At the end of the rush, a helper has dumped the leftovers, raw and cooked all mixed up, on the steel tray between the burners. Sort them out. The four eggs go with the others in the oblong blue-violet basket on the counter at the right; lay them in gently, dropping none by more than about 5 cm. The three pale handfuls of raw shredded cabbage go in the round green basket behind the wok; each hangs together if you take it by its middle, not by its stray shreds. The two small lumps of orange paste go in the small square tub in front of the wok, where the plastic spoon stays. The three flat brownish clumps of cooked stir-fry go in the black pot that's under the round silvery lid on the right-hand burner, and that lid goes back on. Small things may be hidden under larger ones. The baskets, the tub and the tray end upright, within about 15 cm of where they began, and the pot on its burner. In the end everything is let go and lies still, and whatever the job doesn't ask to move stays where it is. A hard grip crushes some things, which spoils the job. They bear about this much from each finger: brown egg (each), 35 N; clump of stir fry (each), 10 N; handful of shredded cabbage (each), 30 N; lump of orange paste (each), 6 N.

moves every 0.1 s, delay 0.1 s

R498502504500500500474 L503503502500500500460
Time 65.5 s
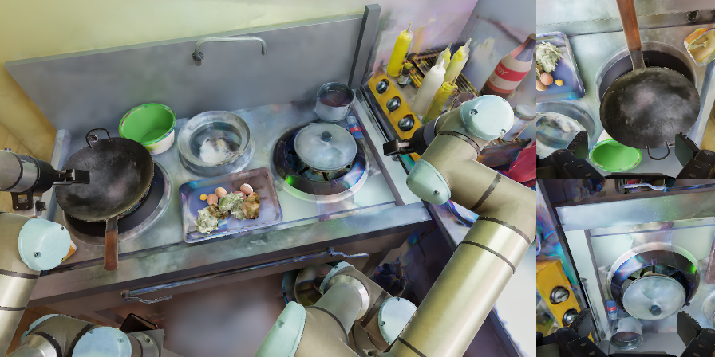C555 R584663385496587548400500492088 L368665365495588548400499490087

R497505507500500500474 L506507504500500500460
R493512518499501500476 L514516511499499499460
R490518525498501501492 L519522516499498499463
R483526538496503502500 L529533523497493496479
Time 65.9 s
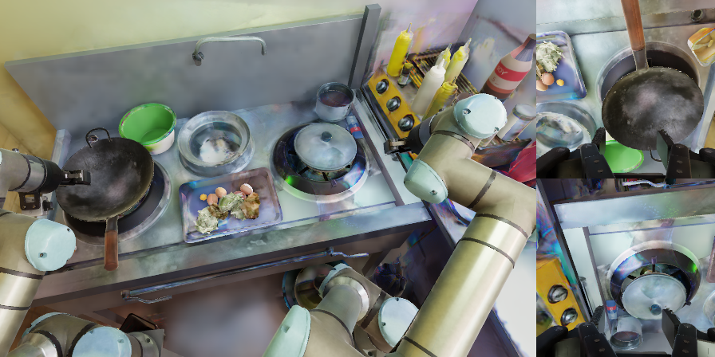C555 R581667391496588548400500492062 L372669369495588547401500489047

R481531544494505502500 L535540527496490495487
R477537553490508503500 L541548531492484492500
R477538555487510504500 L543550533491481491500
R475539558485512504500 L544551533489476489500
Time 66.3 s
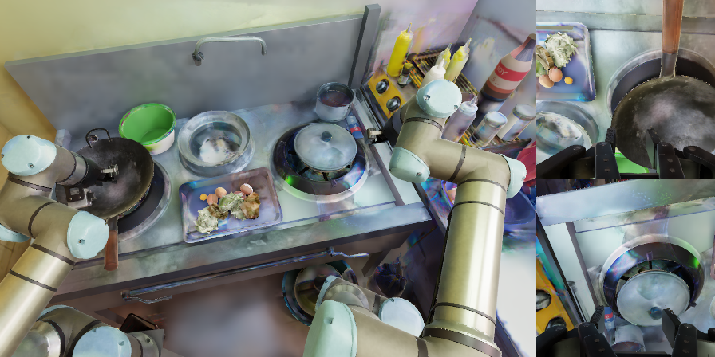C555 R573679408496592538400496501062 L385685380495592539404507472034

R476539557484513503500 L545550533488474489500
R475539558483514502500 L544551533487471489500
R476539556483514502500 L544551533487470490500
R475539557485514501500 L542553532487469492500
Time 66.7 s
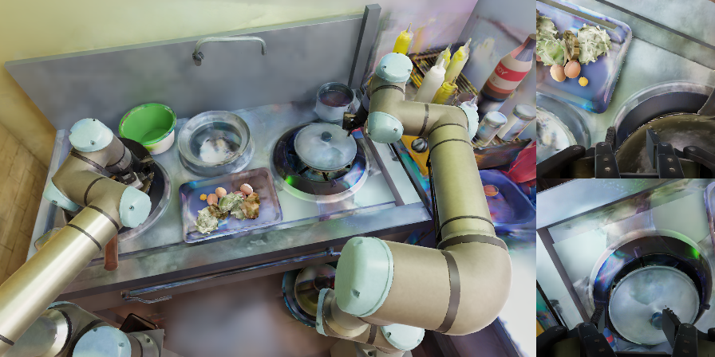C555 R564693428499598518402495519062 L401704392497597524422513439034

R476539556486513501500 L542554531487470493500
R476537555488510500500 L540556530488472495500
R478535552490508500500 L540556529489475496500
R481530543494505500500 L537555527491480498500
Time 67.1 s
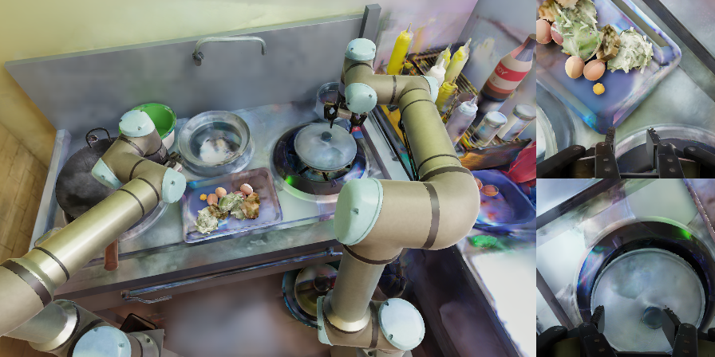C555 R555706448500600503406499533062 L415724403499600507449506414034

R485525536497504500500 L534553526493484499500
R490516523 L527546521495490499500
R493511516 L523538518497494499500
R497505507 L515525511
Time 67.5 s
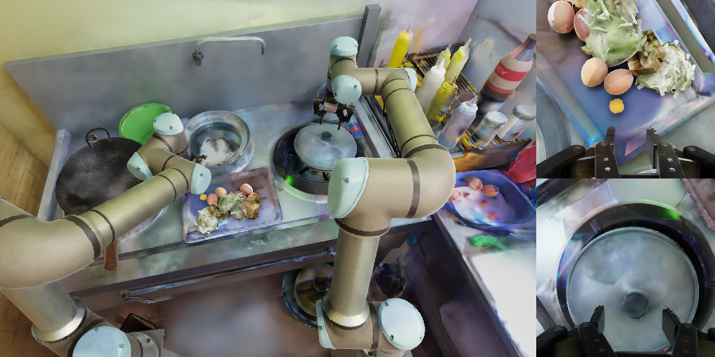C555 R550713458500600500407500536062 L425741411500600500463500407034

R499503504 L511516508
L505506503
L503503502
hold
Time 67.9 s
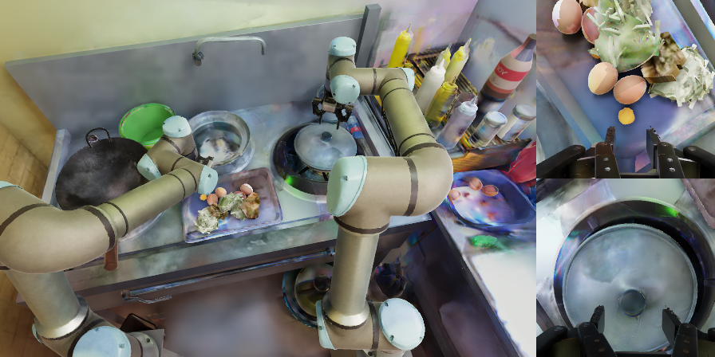C555 R550714458500600500407500536062 L427745413500600500464500407034

hold
R500505500 L501504500500498500500
R500510501 L502508500500497500500
R500526501 L503519500500487500500
R500537502 L504527501500479501500
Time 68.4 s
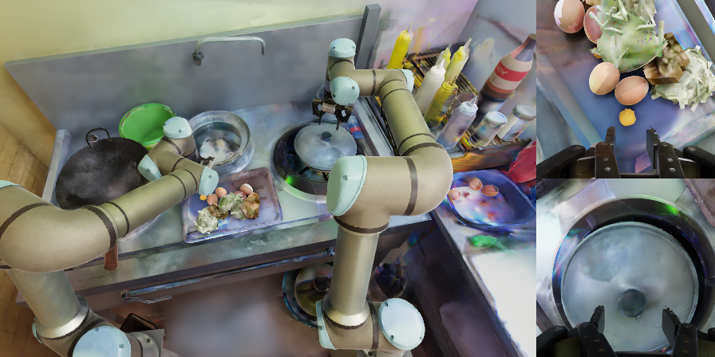C555 R550717459500600501407500536062 L428747413500600500468500405034

R500542501 L503536500500480501500
R500539500 L502538500500488500500
R499529499 L501534499500496500500
R499520499 L501527500
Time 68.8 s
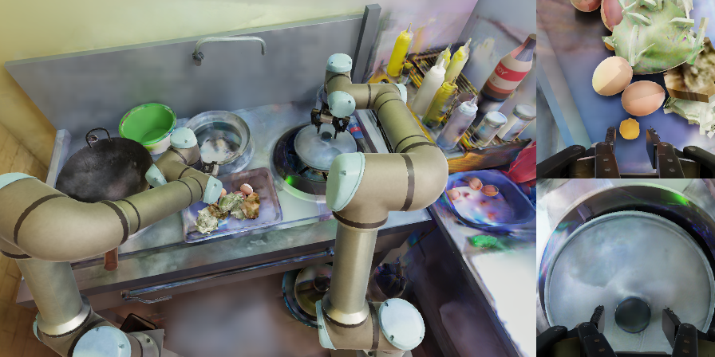C555 R550731459500600500407500536062 L429760413500600500487500401034

R500509499 L499518500
R500505499 L500514500
L500507500
L500503500
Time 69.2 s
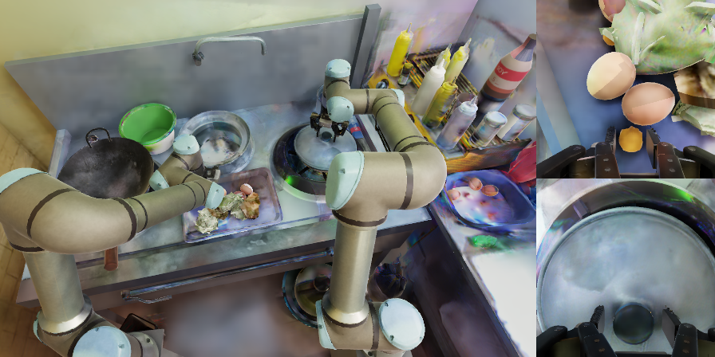C555 R550733459500600500407500536062 L429765413500600500487500401034

hold
hold
R500500499499500500474 L499501500500500500489
R500501499499500500474 L499501500500500500489
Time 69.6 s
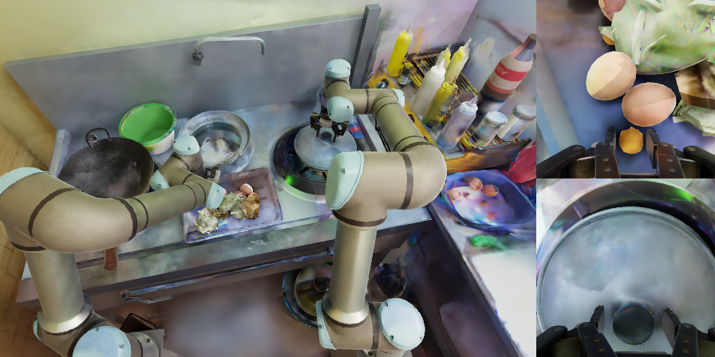C555 R550733459500600500407500536061 L429765413500600500487500401034

R500500499500500500476 L500501500500500500489
R500500500500500500491 L500500500
R500500499500500500495
R500500499500500500495
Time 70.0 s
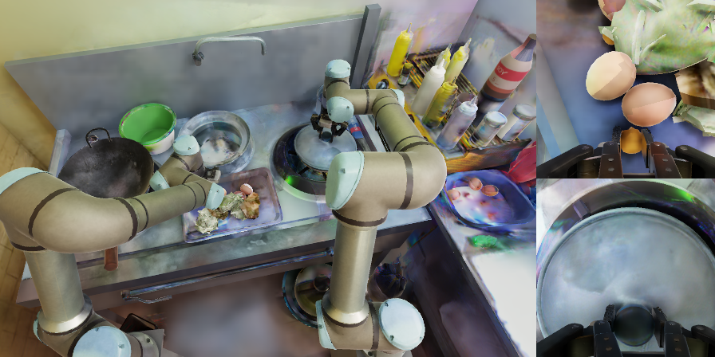C555 R550733459500600500407500536041 L429766413500600500487500401023

R500500500500500500495
hold
hold
L500494500
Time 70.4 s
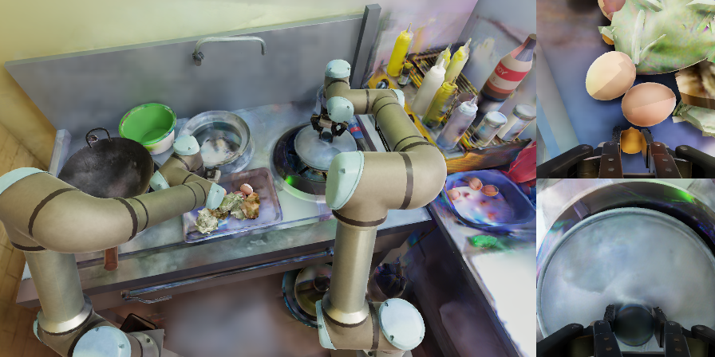C555 R550733459500600500407500536041 L429766413500600500487500401023

L500488500
L500489500
L501494501
hold
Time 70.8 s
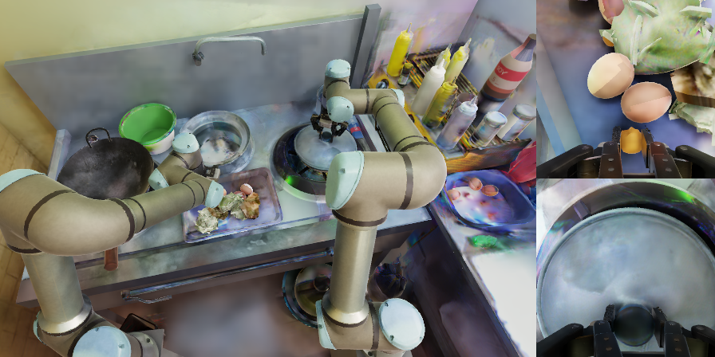C555 R550733459500600500407500536041 L429763413500600500487500401023

hold
R500494500 L500493501
R500489500 L500488501
R501474499 L500472500
R502462499 L500461500
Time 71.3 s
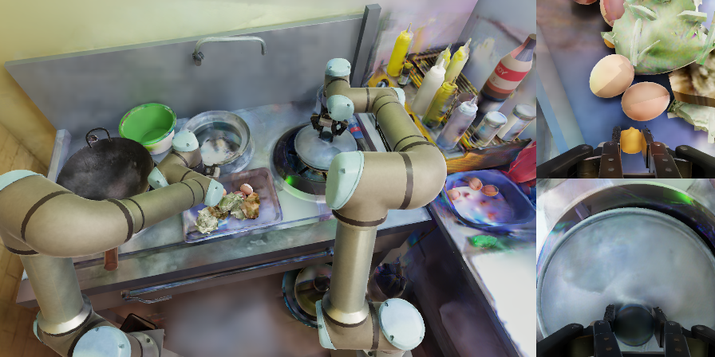C555 R550731459500600499407501536041 L429759413500600500487500401023

R511454490 L500442501500502499500
R519455482501501500490 L499432501500505500500
R535464466501502500490 L491424497500513500500
R545473456500503500490 L483424493500519500500
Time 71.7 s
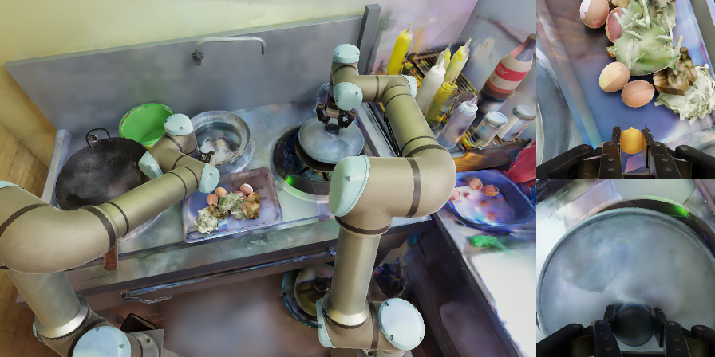C555 R556715454500600500407500537041 L428737413499600499481499402023

R554485447500504500490 L466434487500528499500
R555490447500505500490 L455445483500531499500
R556496446501506500490 L441465477500537500500
R556497446501506500490 L437478474500539500500
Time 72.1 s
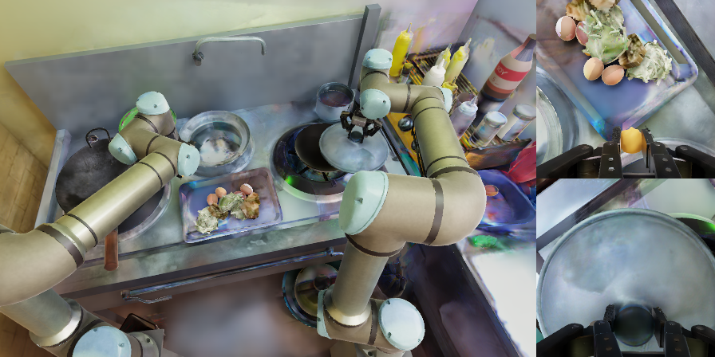C555 R576712435500600499409500542041 L414716407500600499446500416023

R556498445501507500490 L435491474500542500500
R556498446500507500490 L438496475500541500500
R556498446500508500490 L441500476500541500500
R556499445500508500490 L442500476500541500500
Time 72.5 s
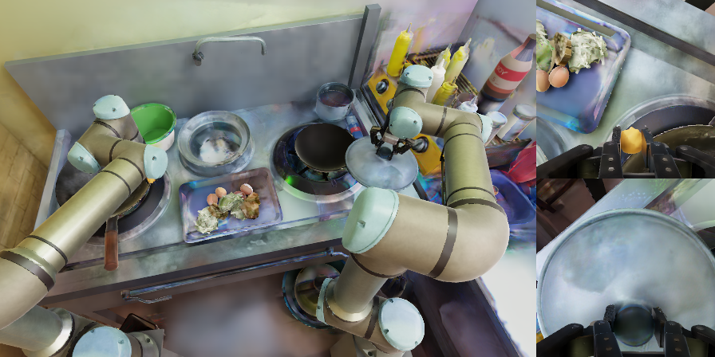C555 R597711416500600499414500550041 L391714397500600499411499454023

R556499445500508500490 L443500477500542500500
R556499445500508500490 L444500477500542500500
R556499445501509500490 L443500477500542500500
R555499445501509499490 L443500477500541499500
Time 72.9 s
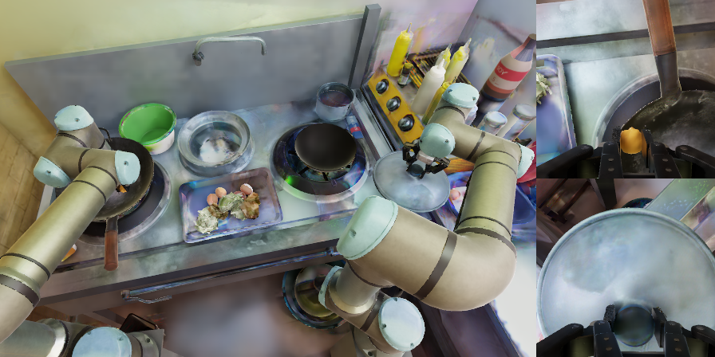C555 R618711397499600499419500559041 L371713389500600500400500506023

R555499446500509499490 L441500476500541499500
R556499446500509500490 L440501475500541500500
R556500445500509500490 L436503474500541500500
R555500445500508500490 L433506473500541500500
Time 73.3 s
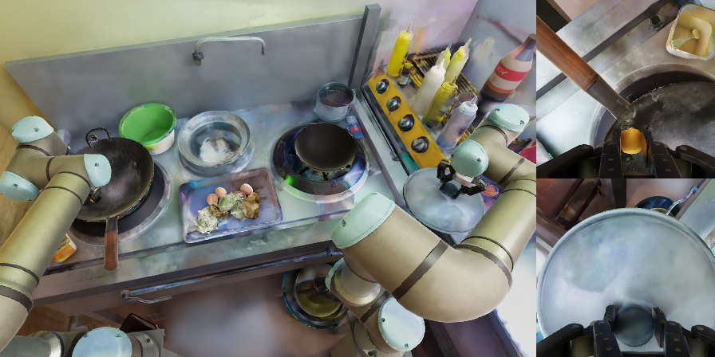C555 R639711377500600500427500568041 L349714379500600500416500555023

R555499445500508500490 L430512472500539500500
R556499445500508500490 L429518471500537500500
R556499445500508500490 L433527472500529500500
R556499446500507499490 L436533474500523500500
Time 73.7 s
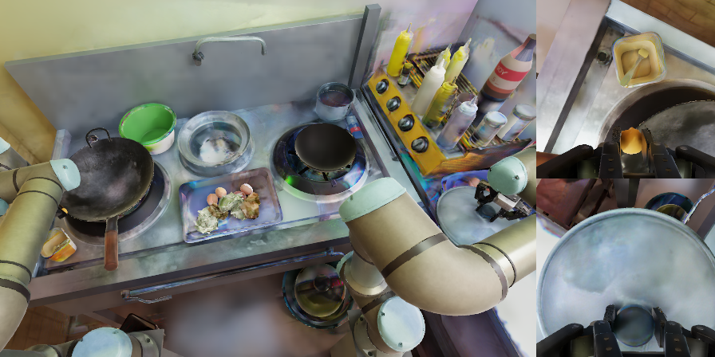C555 R660711358499600500434500575041 L324719369500600500450500586023

R556499446500506499490 L450535480500514500500
R556499446500506499490 L460532484500509500500
R556500446500505500490 L476523490500503500500
R557500445500505500490 L483516492
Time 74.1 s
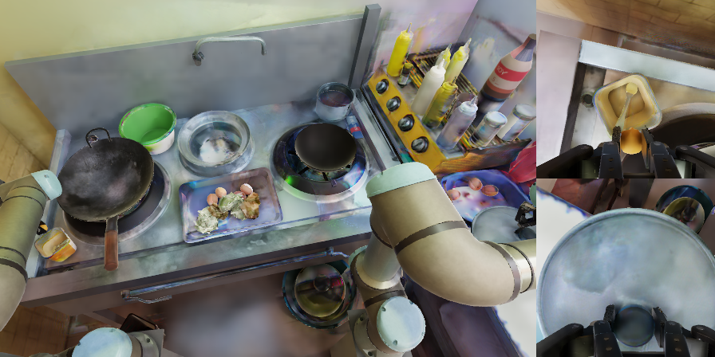C555 R681711339500600500440500580041 L308730362500600500462500592023

R556505445500504500490 L493507496
R555510446500504500490 L497504498
R548523453
R543532459
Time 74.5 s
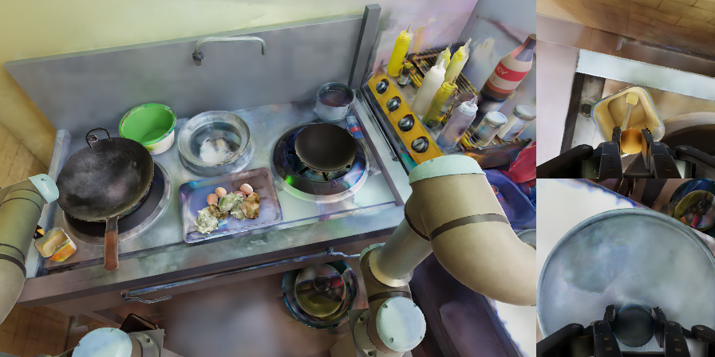C555 R701715321499600500444500583041 L307732361500600500462500592023

R528546474
R518552483
R505548494
R502540497
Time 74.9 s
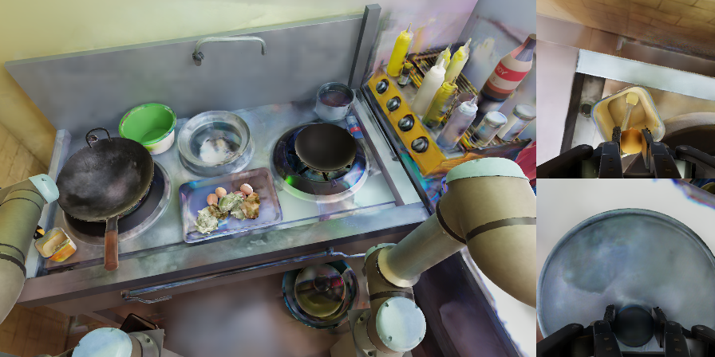C555 R709732313500600500444500583041 L307732361500600500462500592023

R499526500
R499518500
R499508500
R500504500
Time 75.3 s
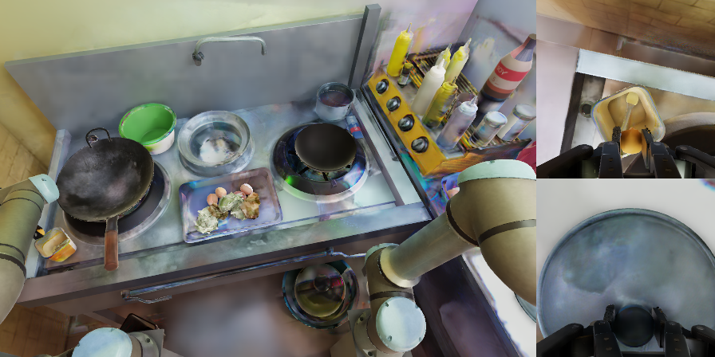C555 R709739313500600500444500583041 L307732361500600500462500592023

hold
hold
hold
hold
R500499500500500499519 L499504500500502500500
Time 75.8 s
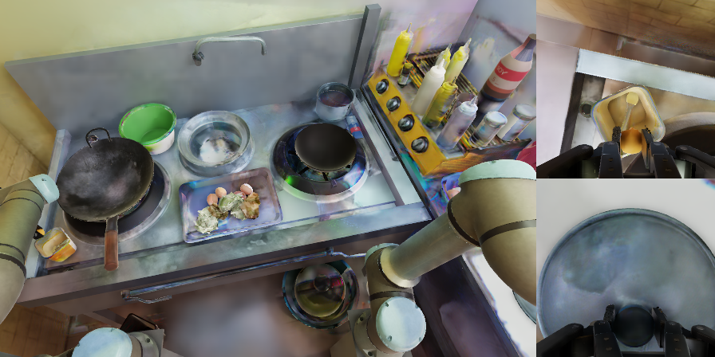C555 R709740313499600500444500583041 L307732361500600500462500592023

R500499500500500500519 L497509500500503500500
R499500500500500500519 L496521499499514500500
R499500500500500500509 L495530499499523500500
R500495500 L496542499500523500500
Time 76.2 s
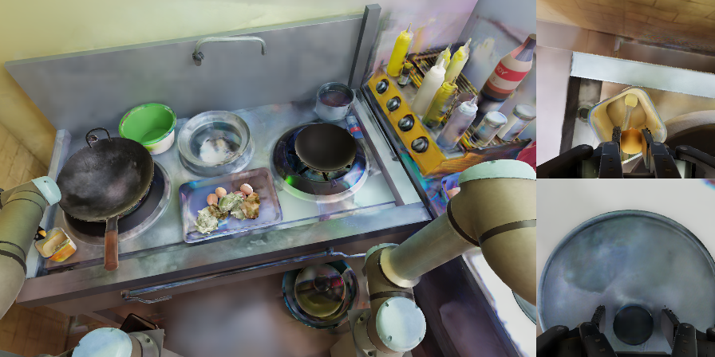C555 R709740313500600500444500583060 L306739361500600499476500597023

R500489500 L496547499500515500500
R500474500 L498543498500505500500
R500463500 L499534499
R491452504 L500522499
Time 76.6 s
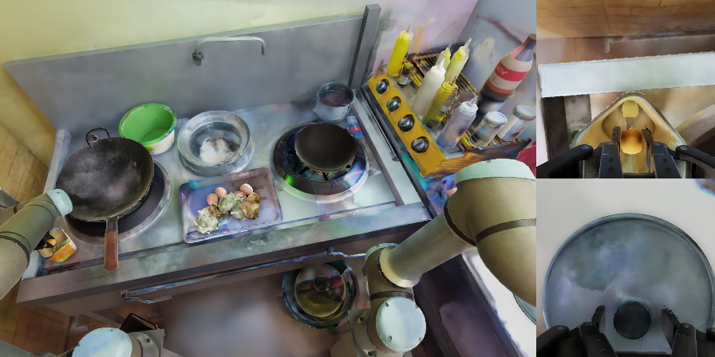C555 R709732313500600500444500583060 L305754361500600500489500599023

R482449507 L500516500
R462455515500500500494 L500507500500500500511
R449463520500500500494 L499503500500500500511
R434479526500499500495 L500500499500500500511
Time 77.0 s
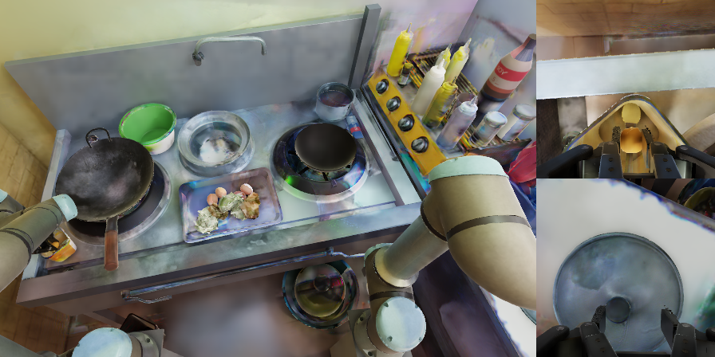C555 R697716317500600500444500583054 L305758361500600500489500599033

R430488527500498500500
R427496528500496500500 L500495500
R427498528500496500500 L499490500
R427500528500495500500 L499476501
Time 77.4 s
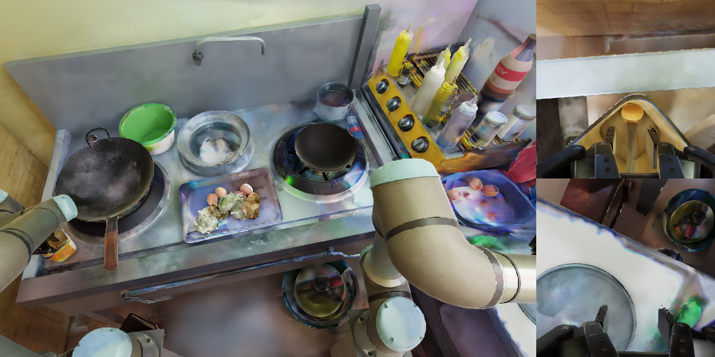C555 R671713327500600500441500580054 L305757361500600499489501599034

R426500528500495500500 L499467500
R427500527500493500500 L499452501
R426500528500493500500 L499446500
R427500528500492500500 L499447501
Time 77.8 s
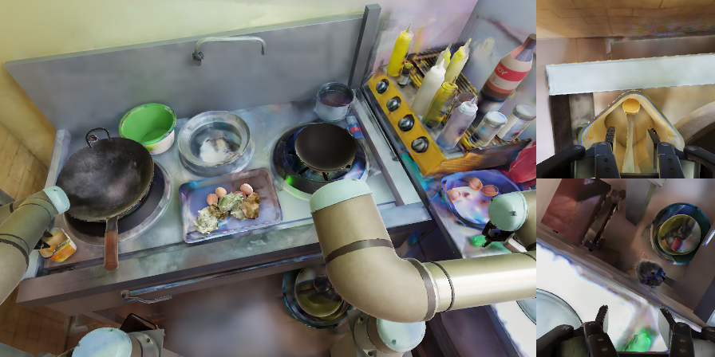C555 R645713336500600500434500576054 L305742361500600499489501599034

R427500528500492500500 L499455500
R427500527500492500500 L499469500
R427501527500492500500 L499478500
R426500527500491500500 L499490500
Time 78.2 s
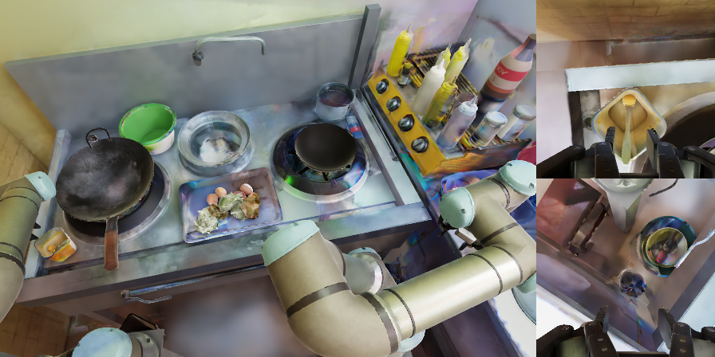C555 R618713345500600500427500569054 L305730361500600499489501599034

R426500527500490500500 L499495500
R427500527500490500500
R427501527500490500500
R427501527500490500500
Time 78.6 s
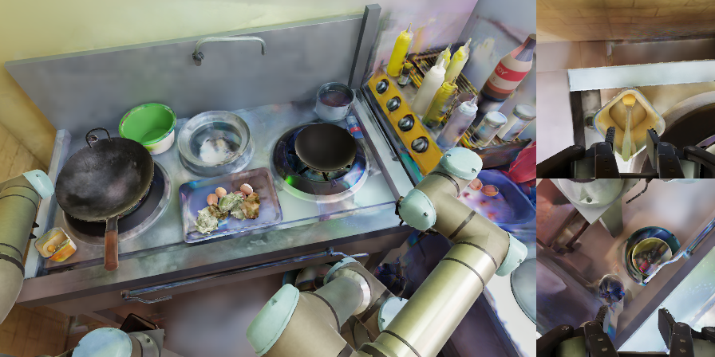C555 R591713355500600500419500559054 L305729361500600500489500599034

R427500528500490500500
R428499528500490500500
R428499528500490500500
R427500528500490500500
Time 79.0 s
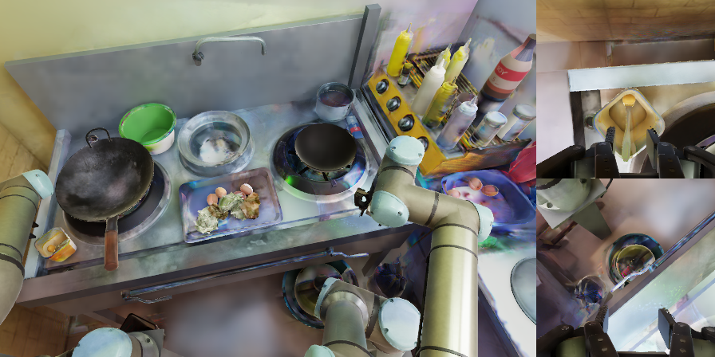C555 R564713364500600500412500548054 L305729361500600500489500599034

R427500528500490500500
R427500528500490500500
R427500528500490500500
R427500528500490500500
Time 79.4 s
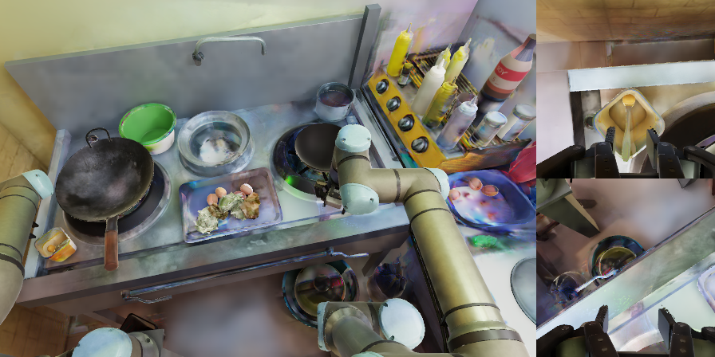C555 R537713373500600500407500537054 L305729361500600500489500599034

R427500528500490500500
R427500528500491500500
R427500528500491500500
R427500528500492500500
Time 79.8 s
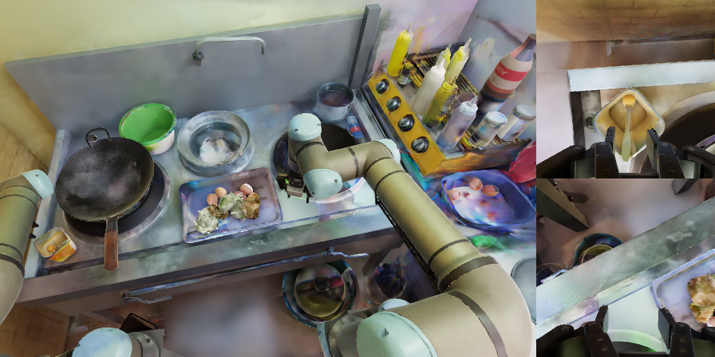C555 R511713383500600500403500525054 L305729361500600500489500599034

R427500528500492500500
R427501528500493500500
R427502527500493500500
R427509527500494500500
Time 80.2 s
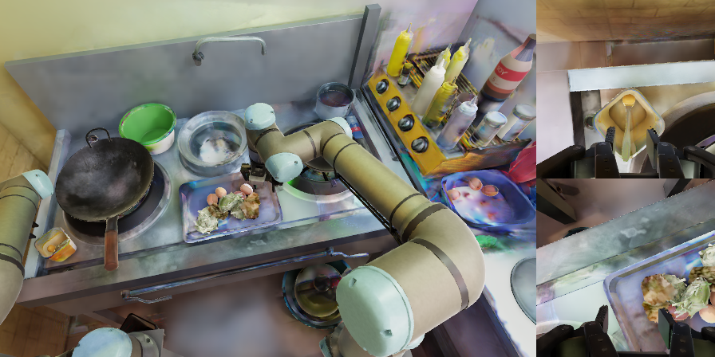C555 R484713392500600500401500516054 L305729361500600500489500599034

R428514527499494500500
R431525526499495500500
R434531525500496500500
R441542521500497500500
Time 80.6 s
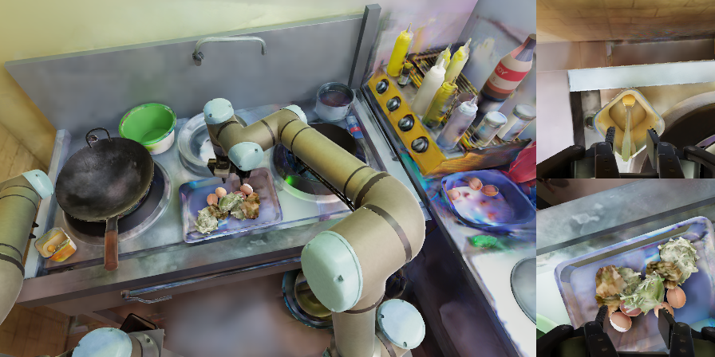C555 R458721401500600500400500509054 L305729361500600500489500599034

R447546520
R459544515500498500500
R467537512
R480525507
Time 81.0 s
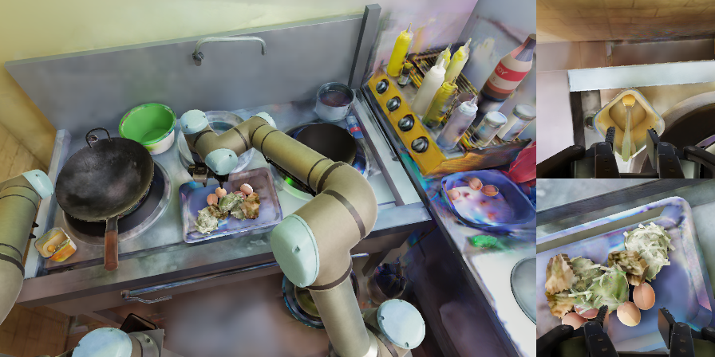C555 R442736407500600500400500507054 L305729361500600500489500599034

R486517505
R494508502
R497504501
hold
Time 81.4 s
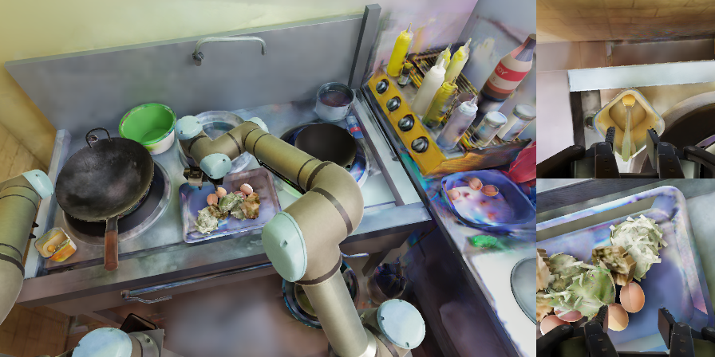C555 R439740408500600500400500507054 L305729361500600500489500599034

hold
R499505500500500498500
R499510500499500496500
R499520500498500485500
R499527500497500475500
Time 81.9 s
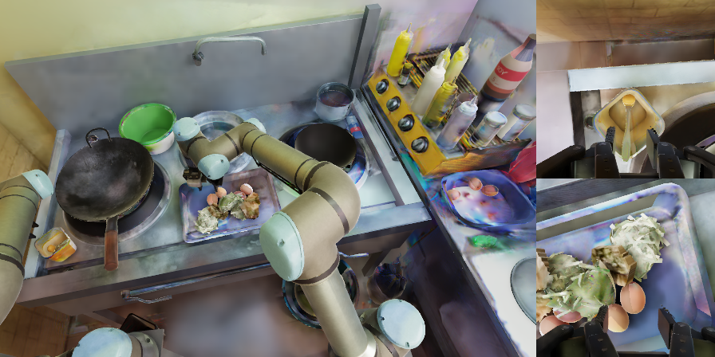C555 R439744408506600499400506507054 L305729361500600500489500599034

R498536500498500473500
R499542499498500478500
R500539499499500489500
R499533499499500495500
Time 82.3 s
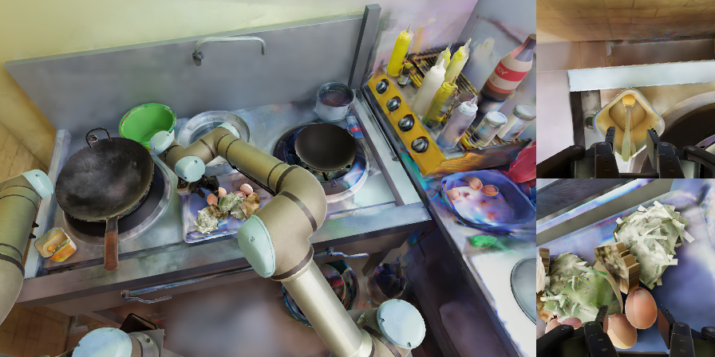C555 R438757408534594497406534506054 L305729361500600500489500599034

R500522499
R501518499
R501508499
R501504499
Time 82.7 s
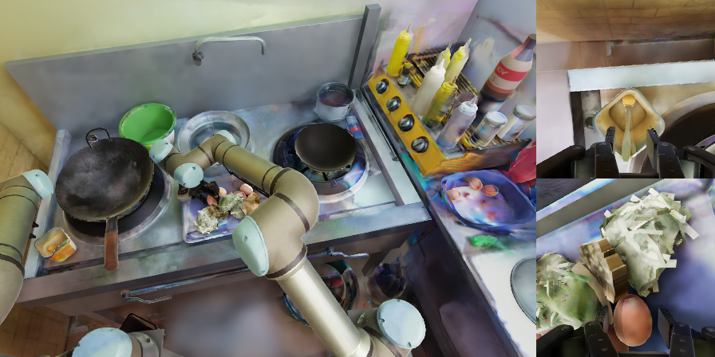C555 R438764408534594497406534506054 L305729361500600500489500599034

hold
hold
R500501500500500500485
R500501500500500500485
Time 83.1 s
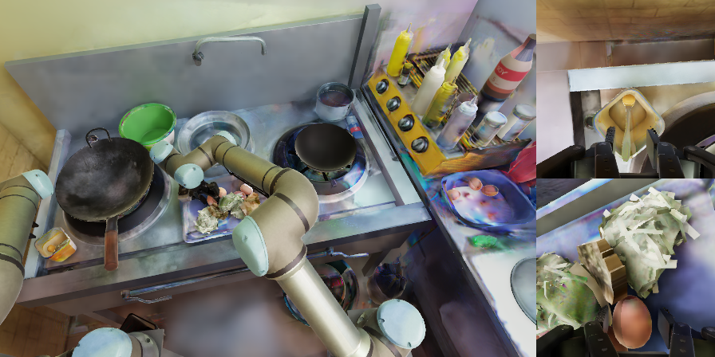C555 R438764408534594497406534506053 L305729361500600500489500599034

R500501500500500500486
hold
hold
hold
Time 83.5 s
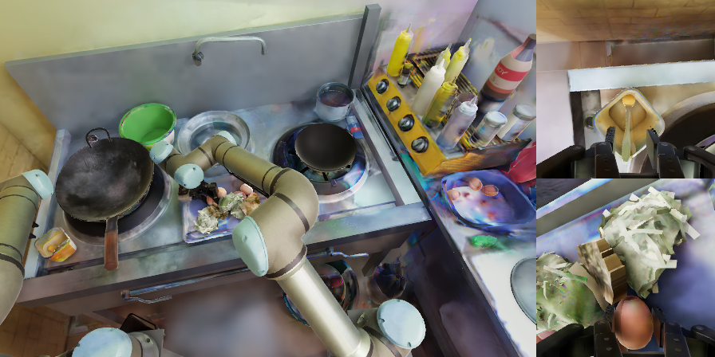C555 R438764408534594497406535506041 L305729361500600500489500599034

R498497503
R496494505
R495487507
R496483506
R497479505
R498479503
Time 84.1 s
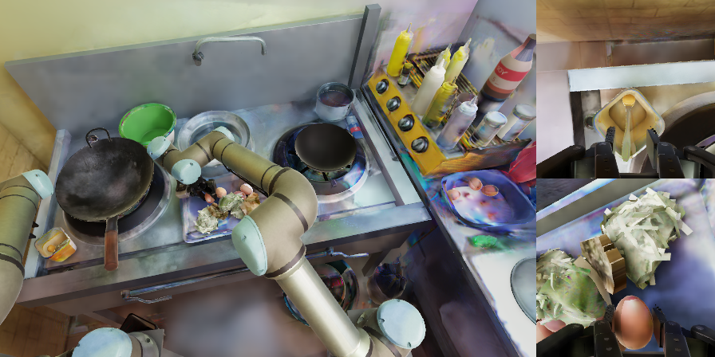C555 R437759410535594497406535506041 L305729361500600500489500599034

R499480502
R500481501
R499487501
R499492501
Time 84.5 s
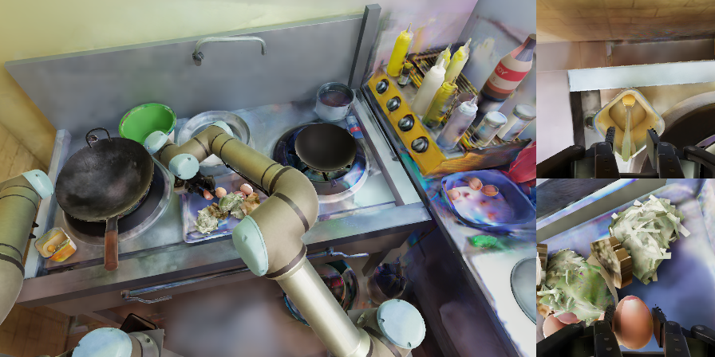C555 R437754410535594497407535506041 L305729361500600500489500599034

R499495502
R499496501
R499496501
R500497501
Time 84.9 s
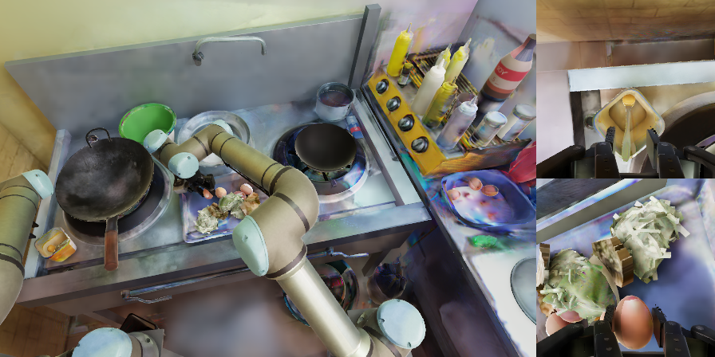C555 R436753410535594497406535506041 L305729361500600500489500599034

R500498501
hold
hold
hold
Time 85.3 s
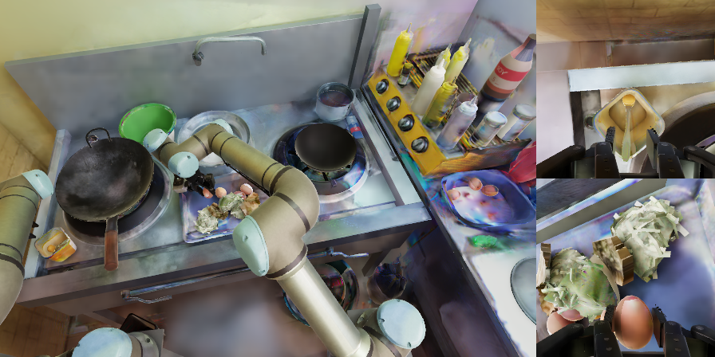C555 R436753410534594497406534506041 L305729361500600500489500599034

R500495500 L502495501500500500540
R500490500 L504490501500500500540
R500475500 L511478503500499500540
R500463500 L517470505500499500540
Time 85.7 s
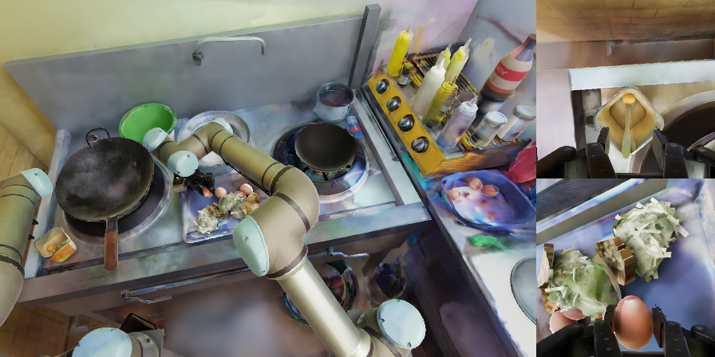C555 R436750410535594497406535506041 L306725361500600499488500599060

R504446500501501501500 L535468511500496500527
R509437499501502501500 L550472514500493500514
R524436497502504501500 L566481518500488500500
R536443496502505501500 L571488518500486500500
